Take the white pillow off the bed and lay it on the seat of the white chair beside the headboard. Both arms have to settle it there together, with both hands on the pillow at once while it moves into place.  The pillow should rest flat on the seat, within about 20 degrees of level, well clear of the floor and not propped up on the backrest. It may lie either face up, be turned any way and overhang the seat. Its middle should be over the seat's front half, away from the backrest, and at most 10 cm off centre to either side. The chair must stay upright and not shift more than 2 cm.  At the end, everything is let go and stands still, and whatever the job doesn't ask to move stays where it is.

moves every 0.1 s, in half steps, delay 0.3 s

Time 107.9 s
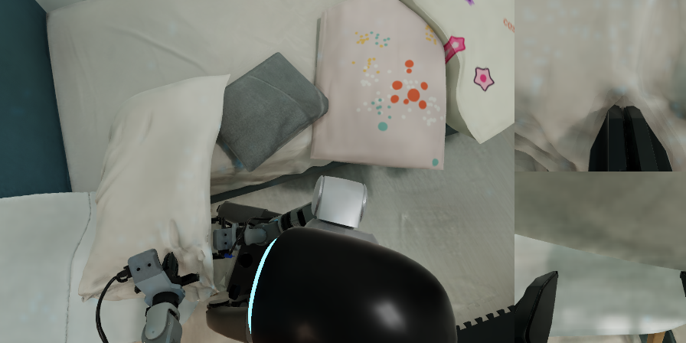C573 R458682257401516494493492599077e536647270 L450654249481564574594489533000e479619177

R492492458500494504500 L511522482494500494500
R493492460500494504500 L512522484496500493500
R494490457500492504500 L512522484495500491500
R494490457500492504500 L512522484495500491500
R494492457500492504500 L511522482495500491500
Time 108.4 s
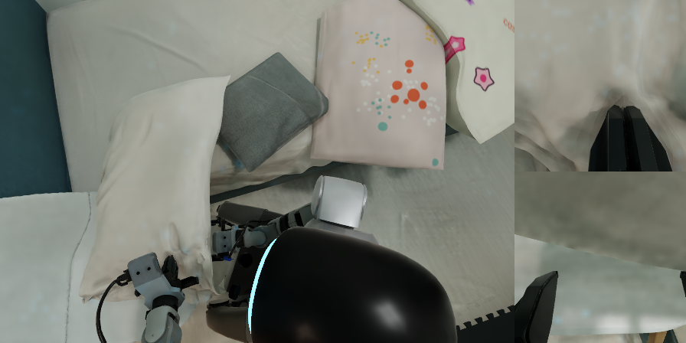C573 R457684255402517495493492599077e534647269 L450656248481564574594489533000e480619176

R492492458500494504500 L511522482496500493500
R494492457500494504500 L511522482496500493500
R495490459500494504500 L511522487496500493500
R494488462500492504500 L512518489493502492500
R495486464500492504500 L510518490494500494500
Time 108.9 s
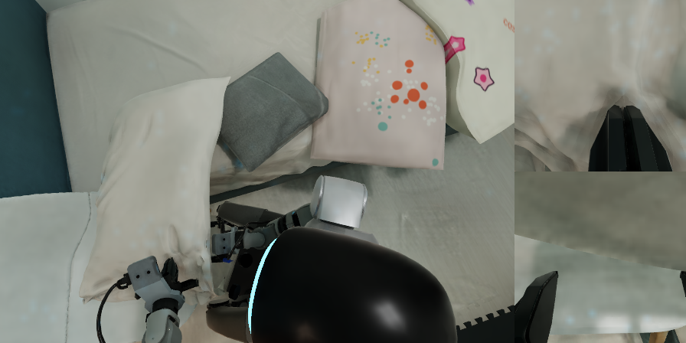C573 R457685254402517495493491599077e532647269 L450657246481564574593488534000e481619175

R495486464500492504500 L513516490494500494500
R495486464501492506500 L511516491496500493500
R495486464501492506500 L513516490496500493500
R496486465500492504500 L514516492495502491500
R496486470499492505500 L515516494496502493500
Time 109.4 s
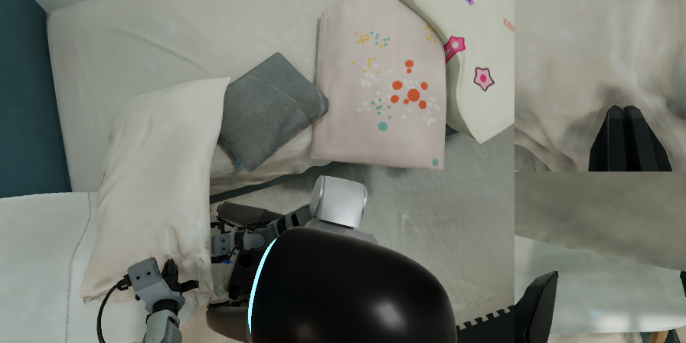C573 R457685254402517495494491599077e532647268 L449658246481564574593488534000e481619175

R497488474499492505500 L515516494495502491500
R497488479499494505500 L516516496498502492500
R497488483498494504500 L519516496497502490500
R497490486 L520516498498502492500
R496490489 L520516498497502490500
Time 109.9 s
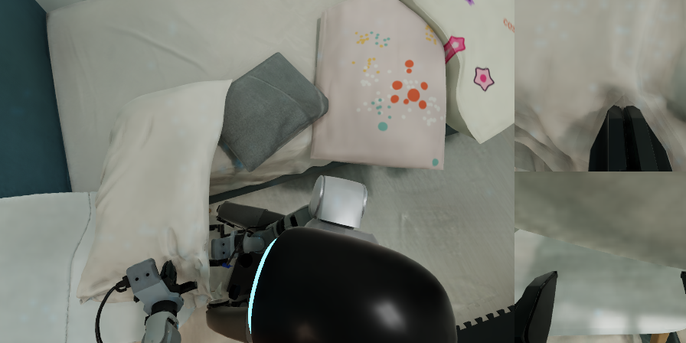C573 R457685252402517495493489599078e531647268 L449658245480565573593489535000e481619175

R496492489 L520514498497504490500
R497492490 L520514498497504490500
R497492490 L522516499499504489500
R497492490 L521516500499504489500
R498500492499498498500 L522524499499504491500
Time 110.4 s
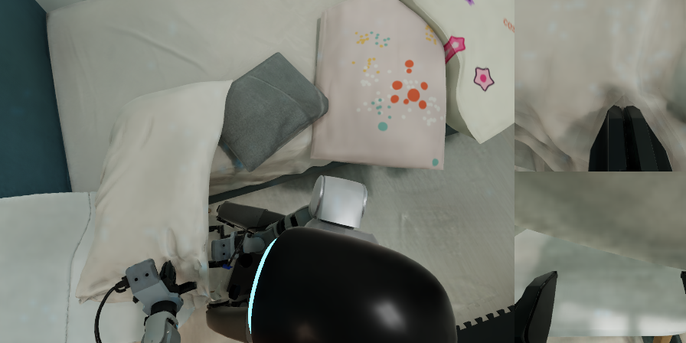C573 R457685251402517494492489599078e531647267 L448658245479565573593490535000e481619175

R499508494500498496500 L522532499497504490500
R501520495499500491500 L523540500498502492500
R502528496499502487500 L524550502497502490500
R502528499498502485500 L524548502498502492500
R504526502497502486500 L523526503498502492500
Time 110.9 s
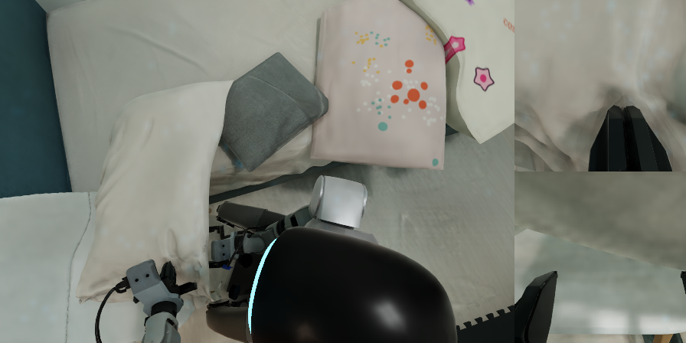C573 R457686251402518493491489599078e531647267 L448659244480565573593490535000e481619175

R507528505498502485500 L524506505498504492500
R512536509499504482500 L526494508499504489500
R510534510499504482500 L528496509500504488500
R515540514501506481500 L524486509502504492500
R520544519500506479500 L515474510
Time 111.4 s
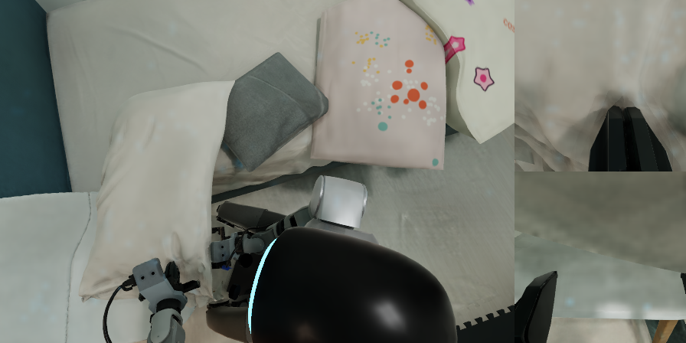C573 R458690250403525492489489599078e531647267 L449663244479567572593490536000e482621176

R525550523500506477500 L508466509
R529558527503508473500 L501460509
R531560530505508472500 L500462507
R535558537505508472500 L502468515
R538558545503510473500 L502472524506500503500
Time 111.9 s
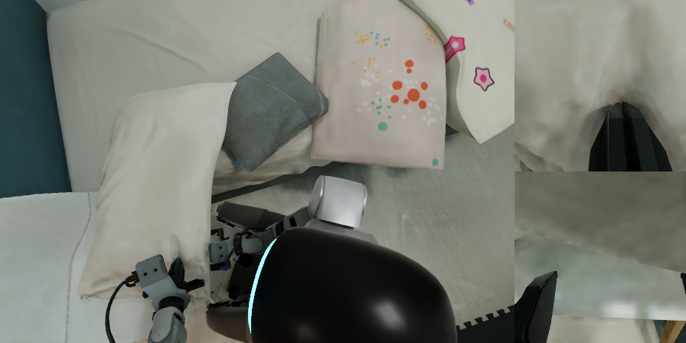C573 R458690248404527489486492599078e531647267 L453660246484568572593486534000e481620176

R539556552504512475500 L504474530507500505500
R537554553504512475500 L503474533509498504500
R539554552504512475500 L501474534509498504500
R537552544504510475500 L501480525506500503500
R538548545503510477500 L501484525506500503500
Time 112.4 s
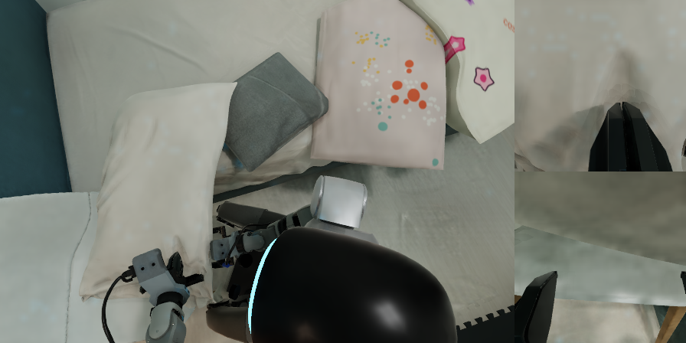C573 R460693251406532488484492598078e533647268 L453655250483566573593487534000e479619177

R537546548504510479500 L501488530507500505500
R538544550502510480500 L502490536509498504500
R536542551502510480500 L499492535508498507500
R537540553502512480500 L497492534508498507500
R536540551503512482500 L496492533508498507500
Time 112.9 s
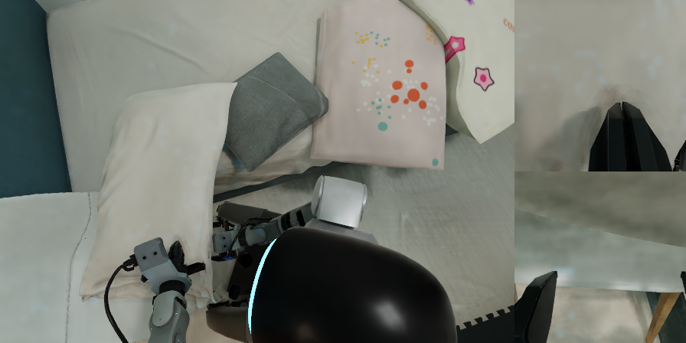C573 R462694255407534488484492598078e535647270 L454652256482563576593487533000e478621181

R539542552502512480500 L497492534508498507500
R536542546502510480500 L496492525506498506500
R534540547502510480500 L497492527506498506500
R534540552502512480500 L496492530507498508500
R537542553502512480500 L499492535508498507500
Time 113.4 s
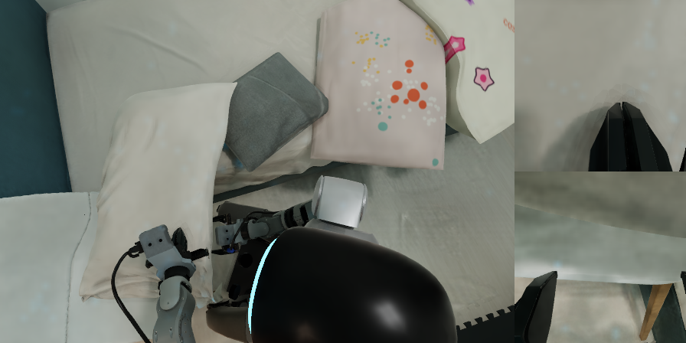C573 R463694259407534488485492599078e538646272 L454652263479558579594488533000e477624186

R536542555502512480500 L497492534508498507500
R536540555502512480500 L499492535508498507500
R536538555501512481500 L498492536508498507500
R536538555501512481500 L499492535507498505500
R536538558502512480500 L499492535506498506500
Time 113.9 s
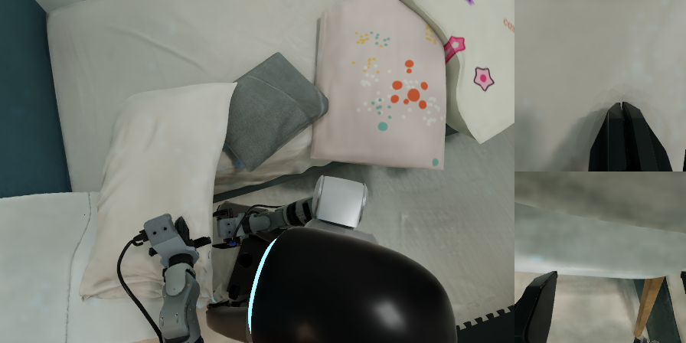C573 R464693264407534489485492599078e539646275 L454651270476554581594490534000e477627191

R532536560502512480500 L501494534506498506500
R531536563501512478500 L501496534504498507500
R531538563500512477500 L502496536503498505500
R531538563501514478500 L502496536505498504500
R532538560500514479500 L502496531505498504500
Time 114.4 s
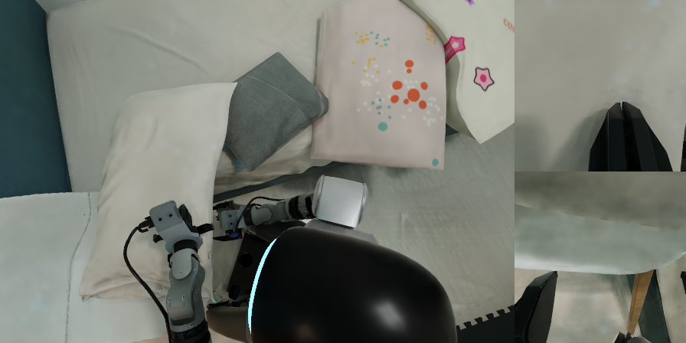C573 R465692269407535488485492599078e541645277 L455651277474551582594492534000e477628197

R531538563500512479500 L500496532505498504500
R531536565500512479500 L502496536503498505500
R530534564501514478500 L502496536505498504500
R529534562501514478500 L503496533505498504500
R529534562501514481500 L504496530505498504500
